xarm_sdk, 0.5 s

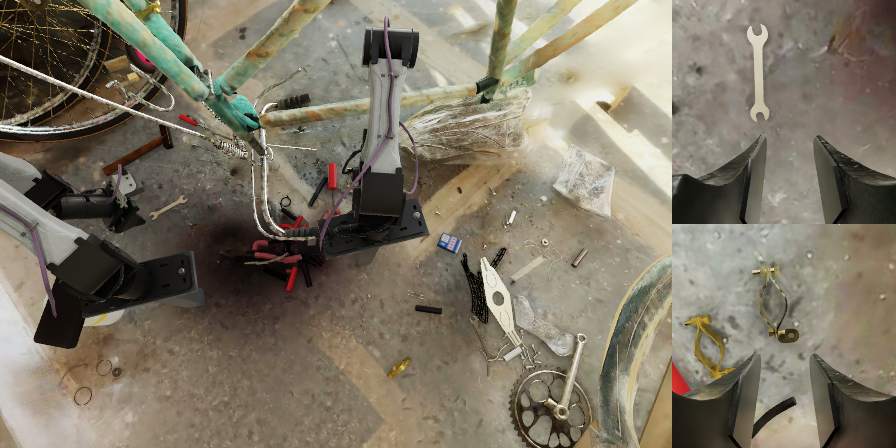R 203 -320 54, 42 -33 -84, -59 -81 2, 40. L 234 316 106, 18 -56 -81, -94 -33 2, 39. Camera -179 -111 988, 29 -7 -96, -24 -97 0
right.set_servo_cartesian([202.6, -319.8, 54.0, 178.6, -32.6, -35.5])
right.set_gripper_position(393)
left.set_servo_cartesian([233.8, 316.2, 106.2, 178.6, -36.3, -69.8])
left.set_gripper_position(383)

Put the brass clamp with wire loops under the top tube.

right.set_servo_cartesian([181.1, -345.0, 84.8, 175.9, -38.5, -63.2])
right.set_gripper_position(394)
left.set_servo_cartesian([233.6, 316.1, 106.0, 178.5, -36.3, -69.8])
left.set_gripper_position(384)
